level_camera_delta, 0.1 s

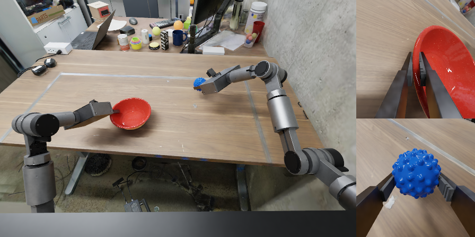R 100 500 619, -51 65 56, 74 0 67, 50. L -260 521 472, 39 61 69, 86 -51 -4, 8. Base. Head 0 50. Camera 575, 0 77 64, 100 0 0

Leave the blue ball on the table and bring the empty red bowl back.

R494517504499500499459 L500504499500500500492 B500500500
